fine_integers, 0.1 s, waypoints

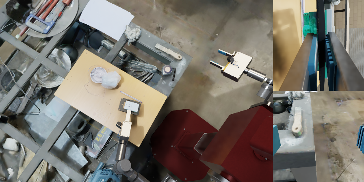R 287 -391 131, 94 1 -35, 0 -100 -2, 74. L 486 149 82, 45 -82 -34, 7 -35 94, 7. Camera 355 246 1346, 13 -17 -98, -79 -61 0
28710,-39136,13132,-25720,136,-17781,7400,48595,14936,8206,19004,3846,4039,708

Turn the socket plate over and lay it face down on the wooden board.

28570,-39426,13098,-25736,122,-17758,7400,50221,16460,10106,19320,-2432,9987,0
